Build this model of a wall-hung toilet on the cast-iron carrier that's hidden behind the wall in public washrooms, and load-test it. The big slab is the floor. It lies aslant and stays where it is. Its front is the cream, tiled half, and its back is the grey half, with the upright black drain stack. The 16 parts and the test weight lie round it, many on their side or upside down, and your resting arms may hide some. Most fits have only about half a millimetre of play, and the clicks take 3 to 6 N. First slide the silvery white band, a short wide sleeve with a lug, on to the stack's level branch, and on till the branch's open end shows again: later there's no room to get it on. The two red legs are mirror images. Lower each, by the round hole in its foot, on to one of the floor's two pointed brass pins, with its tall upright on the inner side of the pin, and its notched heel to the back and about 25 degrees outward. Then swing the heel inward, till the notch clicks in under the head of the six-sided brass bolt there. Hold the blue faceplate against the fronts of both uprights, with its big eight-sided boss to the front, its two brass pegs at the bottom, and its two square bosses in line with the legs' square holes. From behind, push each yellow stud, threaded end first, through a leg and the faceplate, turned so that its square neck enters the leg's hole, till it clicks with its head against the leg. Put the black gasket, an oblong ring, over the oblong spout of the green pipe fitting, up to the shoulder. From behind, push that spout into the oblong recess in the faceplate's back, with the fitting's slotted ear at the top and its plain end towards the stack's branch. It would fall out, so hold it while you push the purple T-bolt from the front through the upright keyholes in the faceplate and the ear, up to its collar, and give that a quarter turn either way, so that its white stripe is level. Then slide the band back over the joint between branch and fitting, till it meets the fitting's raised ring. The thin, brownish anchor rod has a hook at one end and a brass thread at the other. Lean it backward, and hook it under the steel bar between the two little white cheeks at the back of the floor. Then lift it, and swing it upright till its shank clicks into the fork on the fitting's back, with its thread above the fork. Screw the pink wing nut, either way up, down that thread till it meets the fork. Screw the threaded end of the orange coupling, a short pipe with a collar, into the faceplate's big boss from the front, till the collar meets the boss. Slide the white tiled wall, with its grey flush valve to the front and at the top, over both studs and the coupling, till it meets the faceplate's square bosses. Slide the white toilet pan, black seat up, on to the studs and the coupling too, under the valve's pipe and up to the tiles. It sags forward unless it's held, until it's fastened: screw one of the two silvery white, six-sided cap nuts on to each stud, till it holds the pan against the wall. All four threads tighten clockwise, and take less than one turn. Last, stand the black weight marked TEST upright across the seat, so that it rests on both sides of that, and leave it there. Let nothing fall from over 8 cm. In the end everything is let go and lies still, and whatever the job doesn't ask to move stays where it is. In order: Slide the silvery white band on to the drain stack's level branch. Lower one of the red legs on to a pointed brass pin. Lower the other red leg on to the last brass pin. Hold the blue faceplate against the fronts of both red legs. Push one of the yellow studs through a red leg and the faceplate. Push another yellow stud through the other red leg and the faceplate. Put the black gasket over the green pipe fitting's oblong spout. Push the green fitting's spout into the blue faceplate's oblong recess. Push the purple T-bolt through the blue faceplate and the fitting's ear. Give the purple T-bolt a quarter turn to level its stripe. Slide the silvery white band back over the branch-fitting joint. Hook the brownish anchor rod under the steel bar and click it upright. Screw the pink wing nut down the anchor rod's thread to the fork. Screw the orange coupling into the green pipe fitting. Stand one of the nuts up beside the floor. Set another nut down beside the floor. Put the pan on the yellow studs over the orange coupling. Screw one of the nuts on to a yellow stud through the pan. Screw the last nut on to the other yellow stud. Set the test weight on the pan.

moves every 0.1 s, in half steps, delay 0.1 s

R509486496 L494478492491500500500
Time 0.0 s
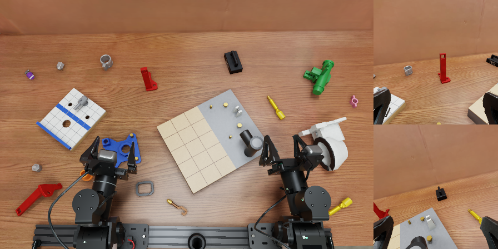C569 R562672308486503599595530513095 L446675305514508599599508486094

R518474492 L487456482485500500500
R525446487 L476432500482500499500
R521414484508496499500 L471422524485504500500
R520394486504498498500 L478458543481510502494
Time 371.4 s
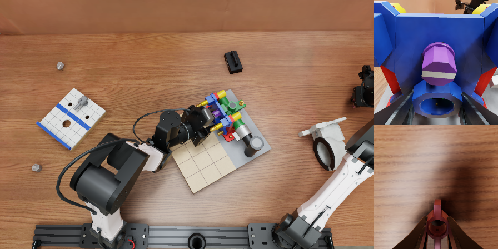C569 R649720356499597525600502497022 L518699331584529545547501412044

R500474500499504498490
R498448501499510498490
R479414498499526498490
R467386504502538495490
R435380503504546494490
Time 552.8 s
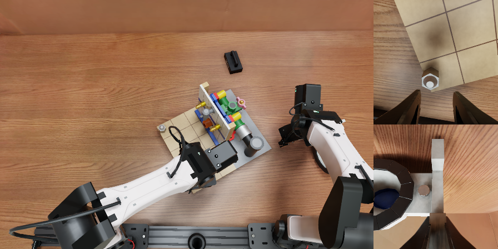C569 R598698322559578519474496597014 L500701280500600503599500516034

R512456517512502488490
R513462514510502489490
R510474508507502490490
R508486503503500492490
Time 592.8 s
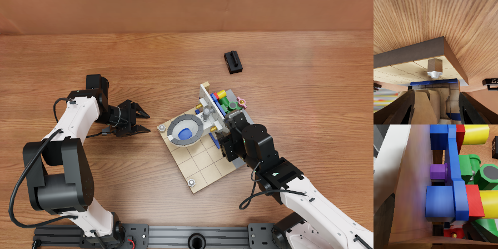C569 R525690319461562568587501550057 L468700324571570508493497600048

L532532494494494496500
L526524495493494494500
L521522497492496497500
L518522496492496497500
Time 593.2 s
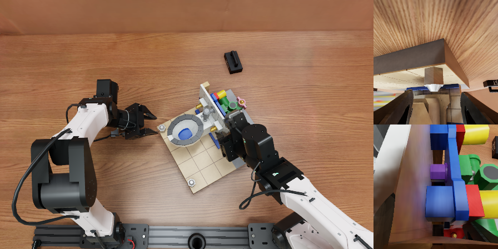C569 R525690319461562568587501550057 L473704324572569510491495599049

L516522497493498499500
L513526494491498500500
L508524494491498500500
L506526495491498500500
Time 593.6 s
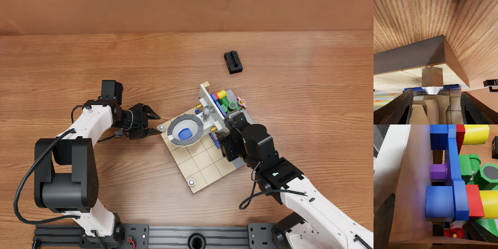C569 R525690319461562568587501550057 L476705325572568511491494599049

L508528494491498500500
L510530493491498500500
L507526492491500500495
L501524493491500500495
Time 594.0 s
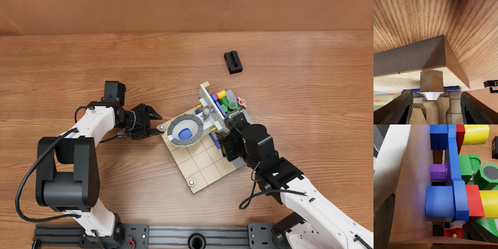C569 R525690319461562568587501550057 L477707325573568511490495599049

L499520494492500501500
L499518494494500501500
L498518495494500501500
L498518495494500501500
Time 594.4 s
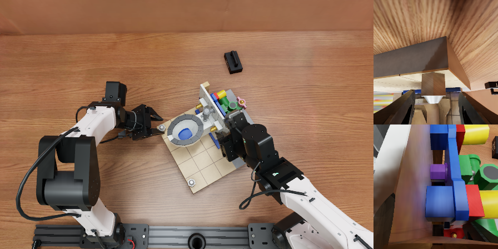C569 R525690319461562568587501550057 L478707325573568510490495599045

L498516496494498501488
L498508496496498502488
L499504498498500501494
hold
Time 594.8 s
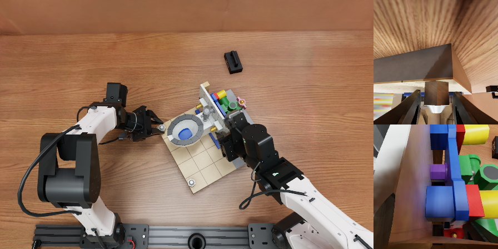C569 R525690319461562568587501550057 L478709324572568509490498599034

hold
hold
L499500503500500500486
L499500503500500500486
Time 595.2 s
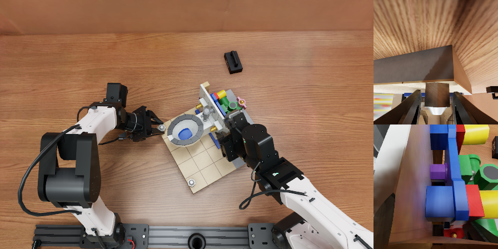C569 R525690319461562568587501550057 L478709324572568508490499599030

L499500503500500500494
hold
hold
hold
L499498503503500501478
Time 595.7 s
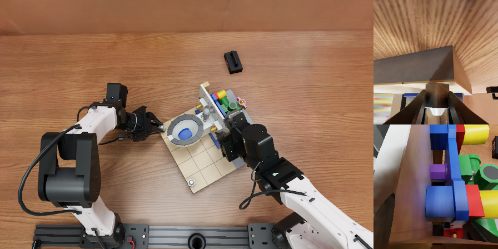C569 R525690319461562568587501550057 L478710324572568508490499599022

L499498503503500501478
L499498503500500500479
L499498503500500500479
L499498503503500501479
L500498504
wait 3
L494478507
L489456514500498500490
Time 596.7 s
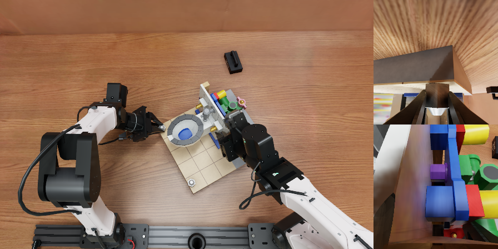C569 R525690319461562568587501550057 L478710324573568508490499599022

L481418535
L477388552508500499490
L478380554521504497490
L487388543531510495490
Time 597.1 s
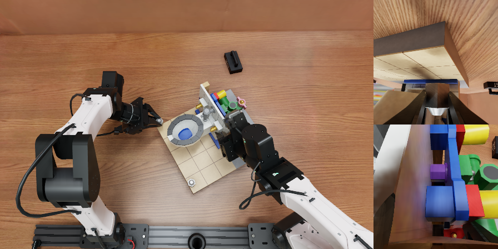C569 R525690319461562568587501550057 L476698328572569505490503599022

L495420522536520492490
L499438513543526489490
L503448507549530487490
L506450504550532484490
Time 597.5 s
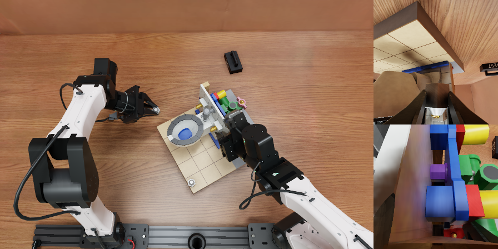C569 R525690319461562568587501550057 L474691332573568508499490599022

L509450500552532483490
L509450500552534483490
L508452499552534483490
L509454496552534483490
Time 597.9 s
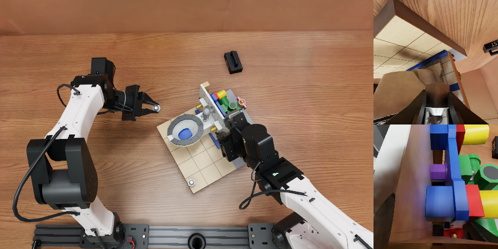C569 R525690319461562568587501550057 L475688332578562509514469594022

L510456498552534483490
L510456498552534483490
L511458500552534483490
L512458501552532483490
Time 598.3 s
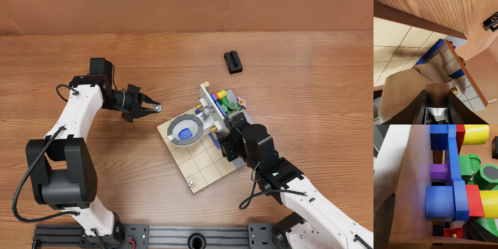C569 R525690319461562568587501550057 L476686331583556508527449582022

L514462502552534483490
L516466502549534482490
L517470503551534481490
L517472503551534481490
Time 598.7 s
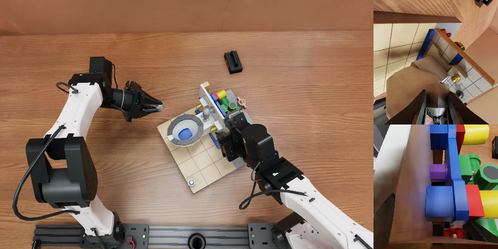C569 R525690319461562568587501550057 L477683331586550505536432563022

L518470501552534483490
L519470503552534483490
L519472503553534482490
L519474503553534481490
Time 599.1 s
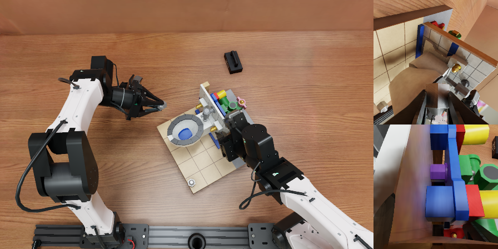C569 R525690319461562568587501550057 L478682331589545501541419542022

L521476502553534482490
L523474503555534482490
L526474504555534482490
L526476504555534482490
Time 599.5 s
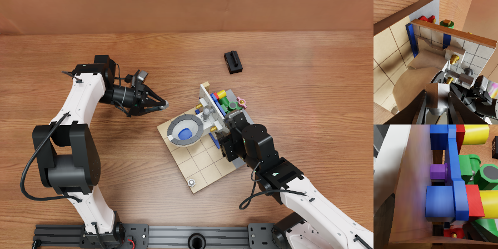C569 R525690319461562568587501550057 L479681331591541494542411517022

L523480503557532481490
L523480503557532481490
L523480503555532482490
L526480504555532482490
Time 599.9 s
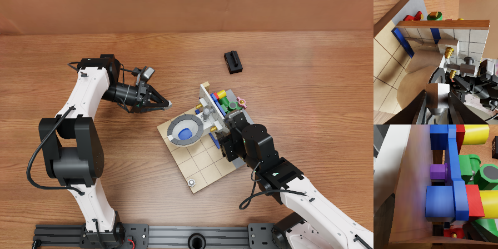C569 R525690319461562568587501550057 L481681331591539489539408494022

L526484504556532483490
L525486502556532483490
L540490502539522485490
L553494500523514487490
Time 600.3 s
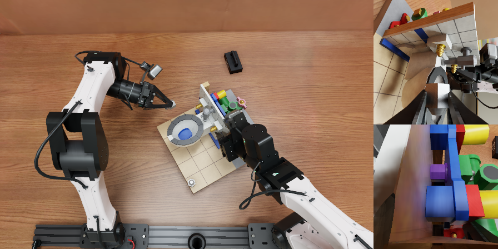C569 R525690319461562568587501550057 L485680332591538481530411465022

L558494498506506489490
L541490493495502489490
L531494490490498492490
L527498492491496491490
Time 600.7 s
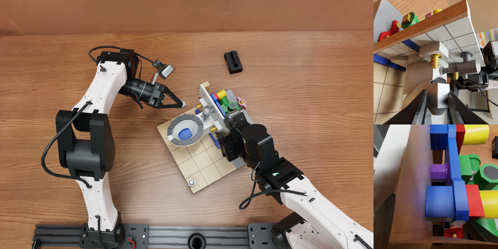C569 R525690319461562568587501550057 L492681333590538479526415455022

L530500489490496492490
L524490485490498492490
L519484485491498491490
L518484487496498491490
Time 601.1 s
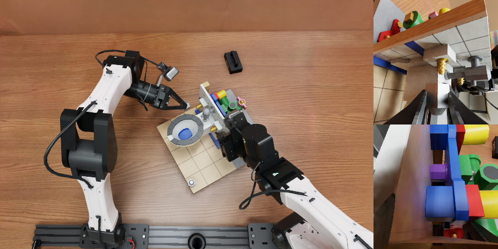C569 R525690319461562568587501550057 L495684333590538479526414457022

L520488486496498491490
L522486486496500491490
L519482485496500491490
L514478487498500490490
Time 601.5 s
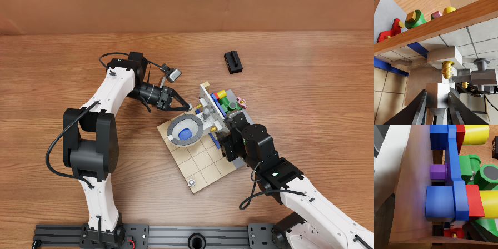C569 R525690319461562568587501550057 L497687333590538479526413458022

L509476487497498493490
L508474488499498492490
L508474488499500492490
L508470488500500491490
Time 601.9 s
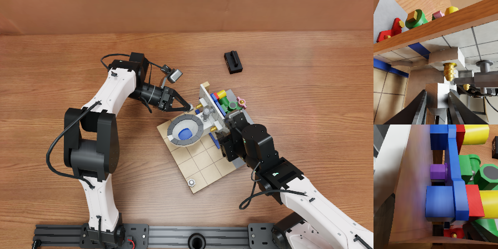C569 R525690319461562568587501550057 L497687333590537479527413459022

L507472492503500492490
L506480493501500493490
L503492497
hold
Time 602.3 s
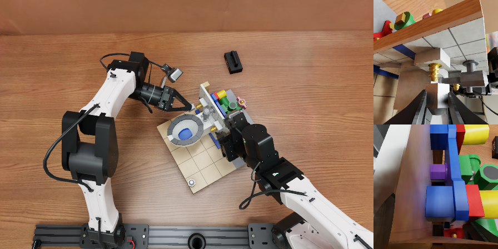C569 R525690319461562568587501550057 L498684331591535479524412458022

L499504498
L500504500
L500504500
hold
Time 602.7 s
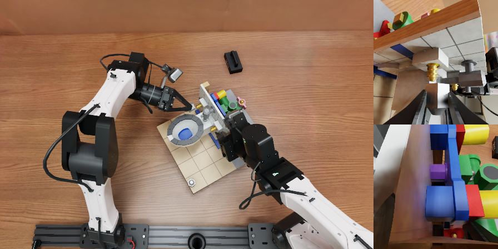C569 R525690319461562568587501550057 L498683331592533479523412459022

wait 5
L502506499497500499490
L504506498495502498490
L504508498492502497490
L504510500491502495490
L506514504493502494490
L507514506493502494490
L506510508492502493490
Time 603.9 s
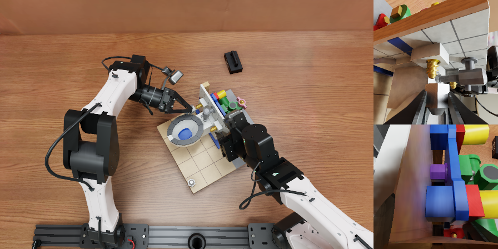C569 R525690319461562568587501550057 L499684329592531477522409463022

L507508510494502492490
L505508511491502491490
L505510511492502493490
L505510511492500493490
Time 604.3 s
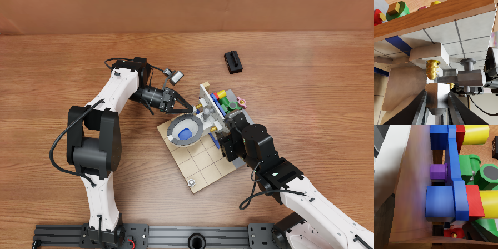C569 R525690319461562568587501550057 L500684329593526474518407469021

L505510511492500493490
L505510511490500493490
L505510511490502493490
L505510511496502495490
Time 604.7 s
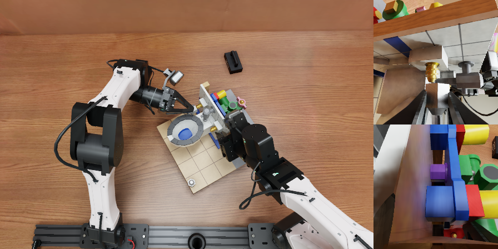C569 R525690319461562568587501550057 L500684329594521473514404475021

L502510510
L502510510
L502508510
L502510510
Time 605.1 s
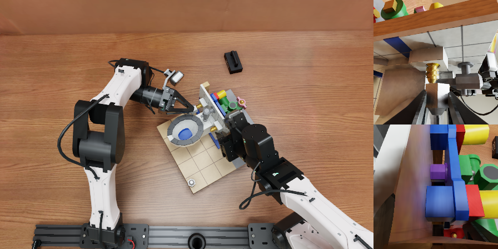C569 R525690319461562568587501550057 L501685330594519472513404476021

L501508506
L500504504
hold
hold
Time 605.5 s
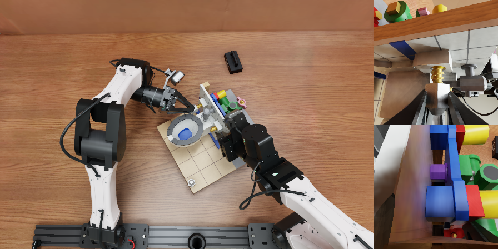C569 R525690319461562568587501550057 L501686330594519472512404475021

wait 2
L503500501
hold
L505500502
L506500504
L506500504
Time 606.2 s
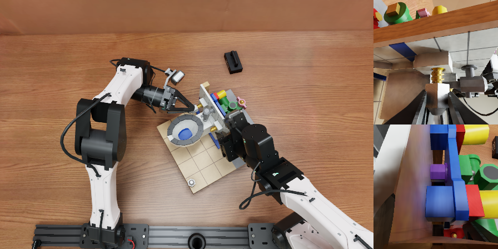C569 R525690319461562568587501550057 L501686331594519472512404475021

L506498504
L504498505
L503498503
L503498503
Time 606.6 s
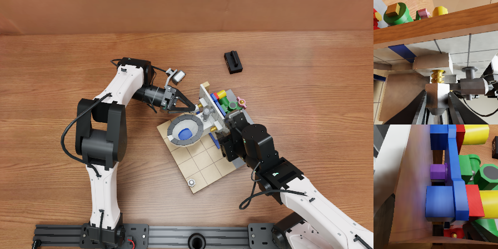C569 R525690319461562568587501550057 L502686331594520472513404475021

L503498503
L503498503
L503498503
hold
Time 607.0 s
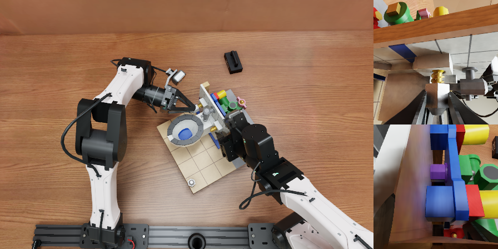C569 R525690319461562568587501550057 L502686331594520472513404476021

hold
hold
hold
L498500501
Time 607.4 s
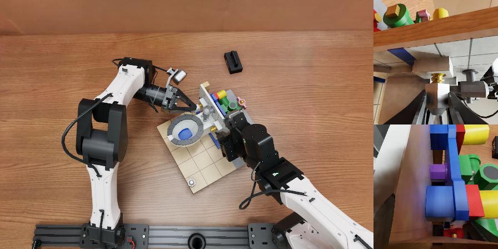C569 R525689319461562568587501549057 L502686331594520472513404476021

L501500502
L503500503
L503498503
L505498502
L506498504
L506500504
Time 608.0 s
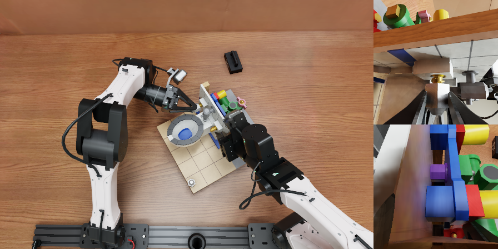C569 R525689319461562568587501549057 L503686331594519472513404477021

L505498502
L503500501
hold
hold
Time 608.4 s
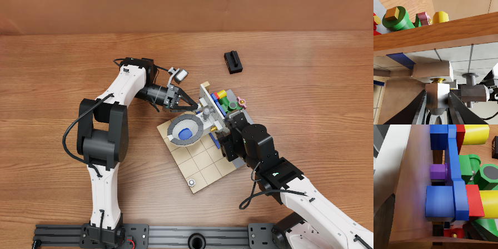C569 R525689319461562568587501549057 L504686332594519472512404476021

L500500500505500502490
L499502498511500504490
L499502498517500508490
L499502498520500511490
L499502498522500514490
L499502498523500518490
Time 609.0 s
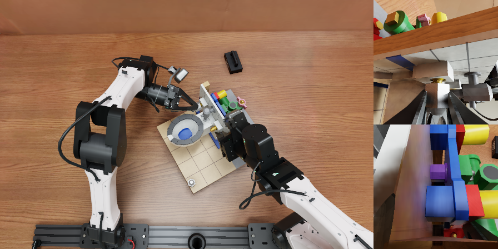C569 R525689319461562568587501549057 L504686332594524474515407467021

L499502498529498520490
L499502498532498523490
L499502498534498526490
L499502498537498527490
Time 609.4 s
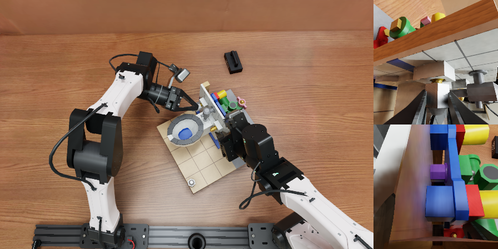C569 R525689319461562568587501549057 L503686333592534479522414454021

L499502498539500528490
L499504498541500528490
L497502499541500528490
L497502499544498529490
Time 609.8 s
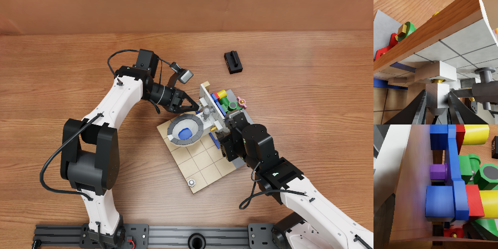C569 R525689319461562568587501549057 L503686333587547487531427439021

L497502499544498529490
L497504499544498529490
L497502499544500529490
L497502499545500528490
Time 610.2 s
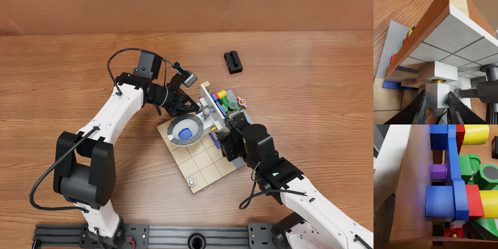C569 R525689319461562568587501549057 L503686334581559498539445426021

L497502499545500528490
L497502499545500528490
L497502499546500530490
L497502499546500530490
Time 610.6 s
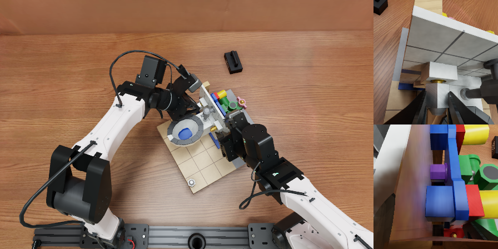C569 R525689319461562568587501549057 L503685334574567512544466417021

L497502499545500528490
L497502499545500528490
L497502499545500528490
L497502499545500528490
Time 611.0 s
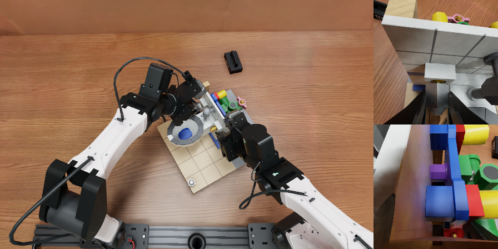C569 R525689319461562568587501549057 L503685335565571527547490412021

L497502499543500527490
L497500499541500528490
L497502499538500525490
L497500499535500524490
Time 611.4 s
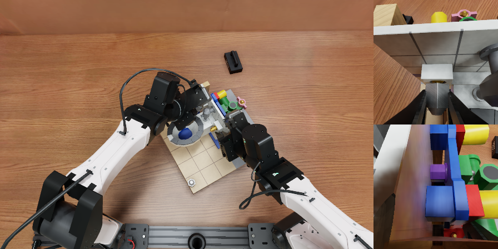C569 R525689319461562568587501549057 L503684335557571541547513413021

L497502499525502517490
L497502499517502512490
L497502497510502508490
L497502497510500507490
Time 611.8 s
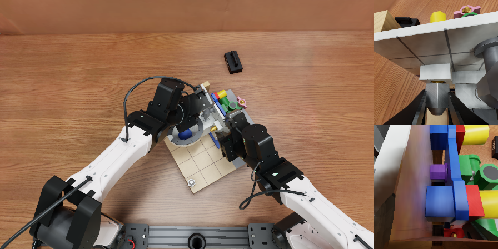C569 R525689319461562568587501549057 L503684335553570547545524414021

L497502497507500506490
L497500497507500506490
L497500497504500505490
L497500497
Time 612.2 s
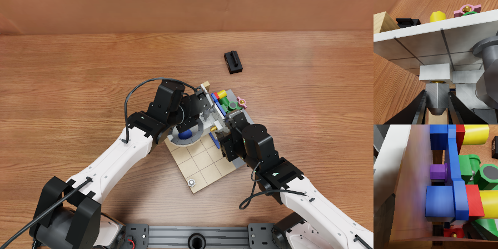C569 R525689319461562568587501549057 L503684335552570549545526414021

L499500498
L499500498
hold
hold
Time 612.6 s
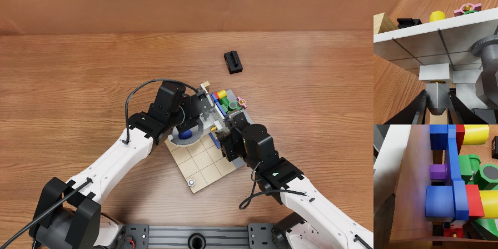C569 R525689319461562568587501549057 L503684335551570550544529415021

L498500501499500498504
L496502502
L496502502
L496502502
L496502502497500499514
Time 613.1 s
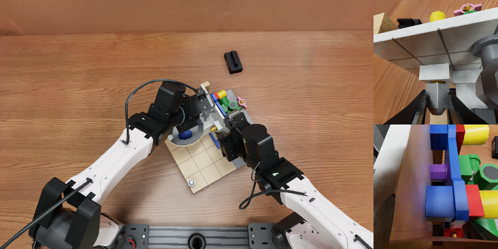C569 R525689319461562568587501549057 L503684335551570550544529415022

L496502502497500499510
L498500501497500499505
hold
hold
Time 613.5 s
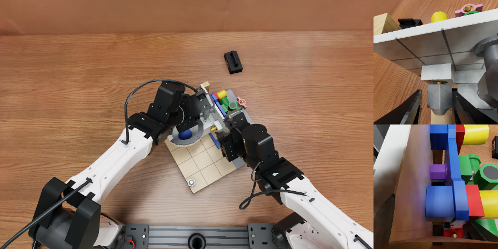C569 R525689319461562568587501549057 L502684335551569550544529415032

hold
L495494494495500498500
L490488487492500497500
L490482487481502487507
L488478492471500480507
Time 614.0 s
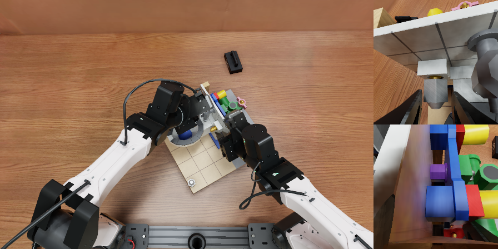C569 R525690319461562568587501549057 L502684333552571547543525414033

L490482502464498474509
L501480513463496471506
L507486516460496470500
L507492515458498471500
